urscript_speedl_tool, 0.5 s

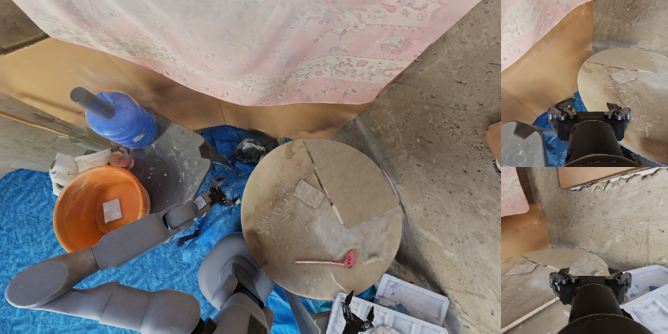R 484 982 -405, 58 27 77, 79 5 -61, 102. L -85 945 76, 56 71 43, 61 0 -79, 101. Camera 1198, -1 98 17, 100 1 0

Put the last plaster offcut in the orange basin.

speedl(in_tool([0.000, 0.000, 0.000, 0.00, 0.00, 0.00]), a=5) # right
rq_move(0) # right
speedl(in_tool([0.033, 0.097, 0.102, -0.23, -0.01, 0.22]), a=5) # left
rq_move(0) # left
